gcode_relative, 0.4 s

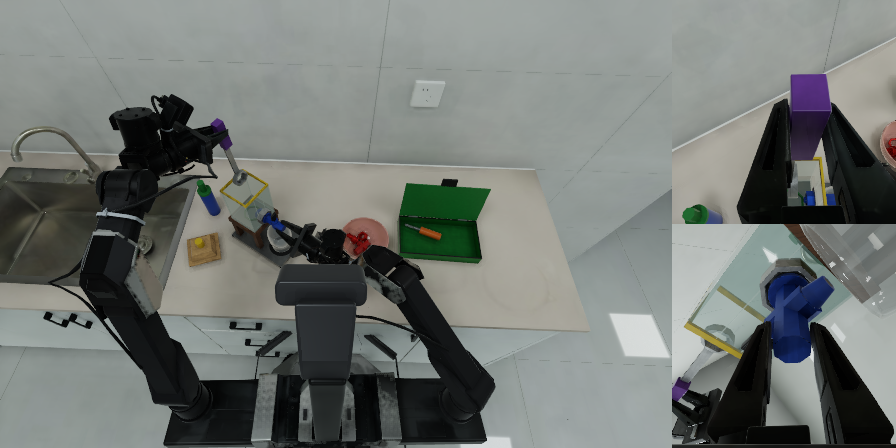R 409 131 140, 57 82 2, -61 44 -67, 20. L 463 234 451, 79 -54 -28, -56 -83 0, 18. Camera -95 -14 981, 52 -1 -85, 0 -100 1

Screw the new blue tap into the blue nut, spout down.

T1 G91 G1 X0.0 Y-1.7 Z1.6 A0.0 B0.0 C0.0 S51.8
T2 G91 G1 X0.4 Y-12.0 Z9.2 A-3.1 B-0.2 C2.1 S0.0
